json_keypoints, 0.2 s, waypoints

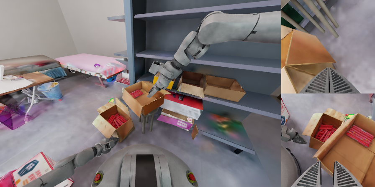R 500 -39 654, 25 42 -87, 94 -32 12, 29. L 431 227 198, 65 -41 -64, -76 -35 -54, 0. Base. Camera 38 24 987, 81 0 -58, 0 -100 0
{"right": {"points": [469.0, -88.7, 758.2, 476.5, -30.8, 650.5, 522.6, -46.4, 656.5]}, "left": {"points": [353.0, 275.2, 275.2, 423.1, 223.0, 192.4, 438.4, 230.0, 203.2]}, "base": [0.0, 0.0, 0.000]}

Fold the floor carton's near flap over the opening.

{"right": {"points": [469.2, -89.4, 757.9, 476.2, -30.7, 650.5, 522.8, -46.4, 656.5]}, "left": {"points": [363.6, 268.3, 254.4, 434.2, 216.1, 172.1, 449.4, 223.5, 182.8]}, "base": [0.7, 0.0, 0.000]}
